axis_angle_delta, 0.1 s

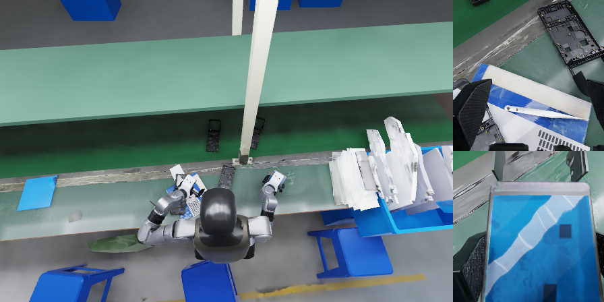R 274 -291 54, 62 -50 -61, -62 -78 1, 77. L 238 124 126, 59 -48 -65, -62 -78 2, 80. Camera -107 -19 1131, 47 -1 -88, -3 -100 -1

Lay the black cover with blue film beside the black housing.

right position: -1.0 9.0 0.1; rotation: 0.05 -0.08 1.00 22.6; gripper: 5.8
left rotation: -0.04 0.81 -0.58 0.1; gripper: 8.2
